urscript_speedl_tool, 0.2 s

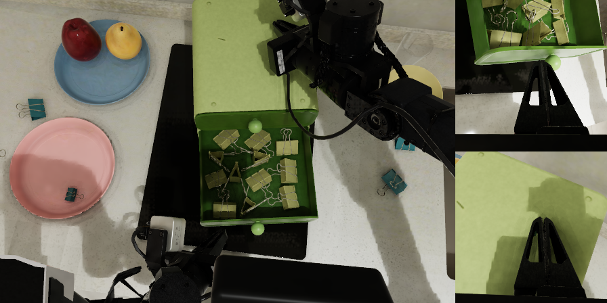R 82 522 352, -38 50 78, 90 0 44, 0. L -9 605 42, 50 54 68, 81 -57 -14, 0. Camera 760, 0 96 28, 100 0 0

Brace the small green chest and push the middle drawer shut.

speedl(in_tool([0.000, 0.000, 0.000, 0.00, 0.00, 0.00]), a=5) # right
rq_move(255) # right
speedl(in_tool([-0.032, 0.001, 0.034, -0.07, 0.07, 0.10]), a=5) # left
rq_move(255) # left
